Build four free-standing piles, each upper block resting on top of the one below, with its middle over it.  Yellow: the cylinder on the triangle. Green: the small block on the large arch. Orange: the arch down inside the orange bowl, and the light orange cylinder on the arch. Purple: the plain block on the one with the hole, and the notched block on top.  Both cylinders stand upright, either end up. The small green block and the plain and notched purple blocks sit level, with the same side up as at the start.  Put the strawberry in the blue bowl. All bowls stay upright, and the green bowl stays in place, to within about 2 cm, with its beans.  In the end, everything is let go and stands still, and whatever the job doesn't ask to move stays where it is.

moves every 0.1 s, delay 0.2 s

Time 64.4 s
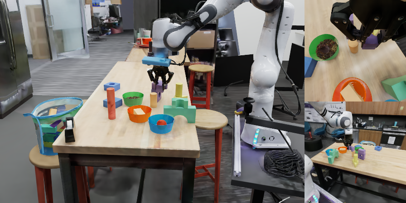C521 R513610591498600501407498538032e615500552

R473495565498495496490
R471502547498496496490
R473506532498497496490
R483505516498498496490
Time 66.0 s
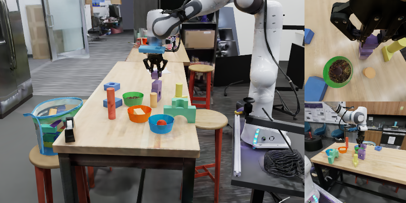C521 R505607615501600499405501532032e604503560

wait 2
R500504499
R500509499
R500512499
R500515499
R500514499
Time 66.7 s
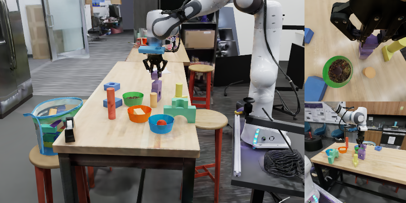C521 R505608615502600499405502532032e603503560

R499512500
R499509500
R499507500501500503490
R499506500501500503490
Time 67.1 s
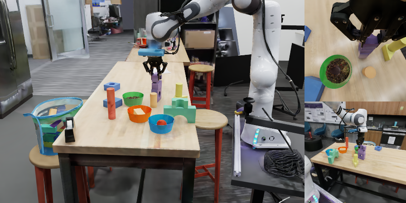C521 R505611615503600498405503532032e602504561

R499505500501500503490
R500505500
R500505500
R500504500502500502523
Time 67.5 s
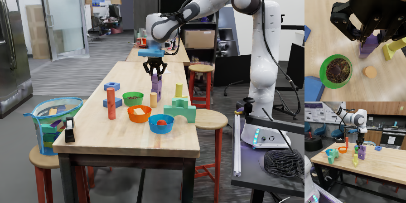C521 R505611615502600498405503532032e602504561

R501503500501500502523
R501501500501500501523
R502499499501500501515
R502498499501500500505
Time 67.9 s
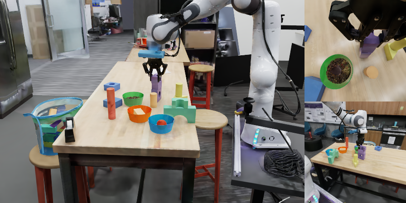C521 R505613615501600499405501532049e602504561

R502497499
R502497499
R501498499
hold
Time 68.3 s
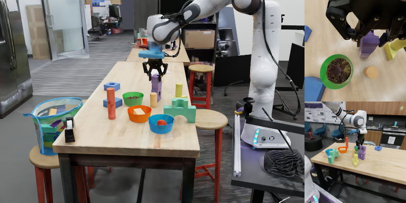C521 R505613615500600500405500532055e602504561

hold
hold
hold
R501495501
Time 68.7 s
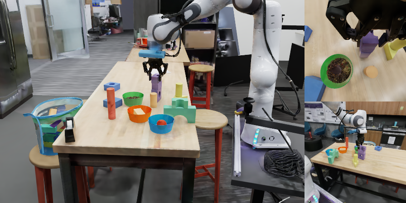C521 R505612615500600500405500532055e603503560

R501490501
R500471500
R500455498500500499500
R498451486499493499507
R496454473499486499507
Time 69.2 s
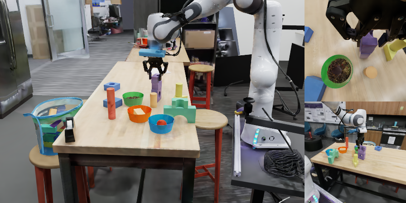C521 R505608615500600500405500531055e605503559

R495479457499477499505
R494503447500471499500
R496533455500475498500
R499555467500481498500
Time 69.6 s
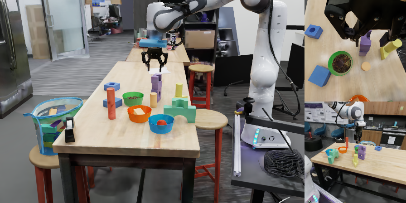C521 R503598605499600500401499515062e609502556

R500565485500488499500
R499567497500493500500
R498552504500496500500
R496536505
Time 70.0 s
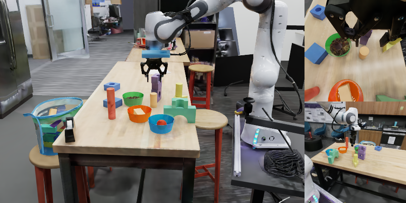C521 R504613595501600500400501500062e607502556

R495519505
R494508506
R495503505
R495502505
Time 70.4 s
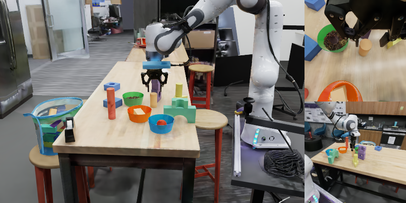C521 R504622595501600500400501499062e603503557

R495502505
R495502505
R496502505
R497502504
R497502503
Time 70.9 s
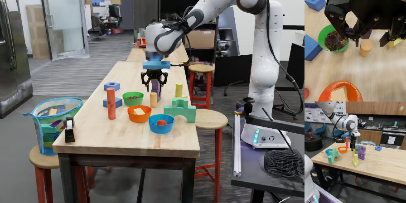C521 R504622596500600500400500498062e603503557

R497501502
R497500501
R498500500
hold
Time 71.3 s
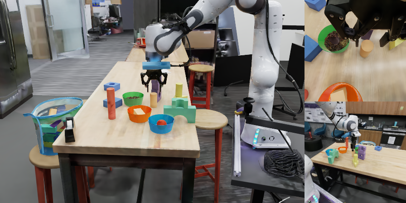C521 R503622597500600500400500498062e602503557

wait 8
R501505499
R501511499
R501518499
R500524499
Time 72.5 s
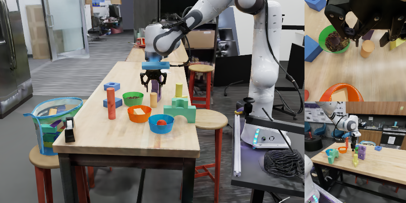C521 R503623597501600500400501498062e601504558

R500525499
R500523499
R500518499
R500512499
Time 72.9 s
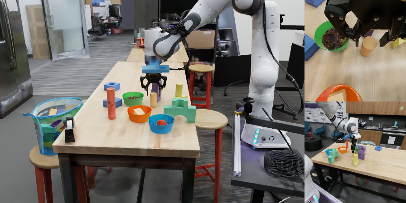C521 R503629597502600500400502498062e599505559

R500508499500500502460
R500505499500500502460
R500504499500500502460
R501503498500500501460
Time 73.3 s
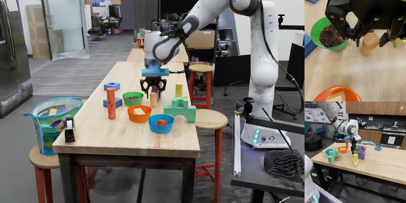C521 R503632597502600500400502498048e597505559

R501503498500500501463
R501503498500500501468
R501503498500500501468
R501503498500500501468
